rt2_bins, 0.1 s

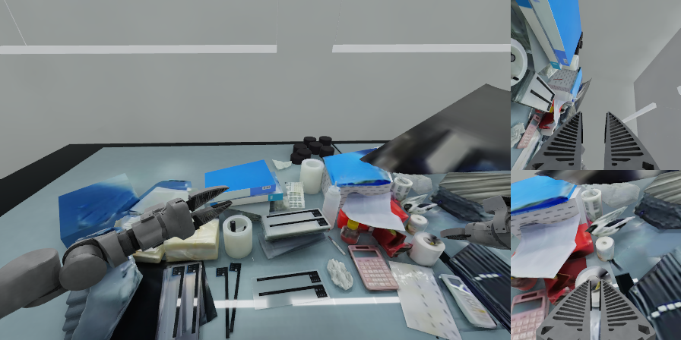R 378 -622 157, 65 -3 -76, -18 -98 -12, 15. L 365 116 333, 63 -77 2, 14 13 98, 41. Base. Camera -115 26 699, 87 0 -50, 0 -100 0

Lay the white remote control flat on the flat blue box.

0 117 128 127 128 128 128 224 128 128 128 128 128 128 166 128 128 128
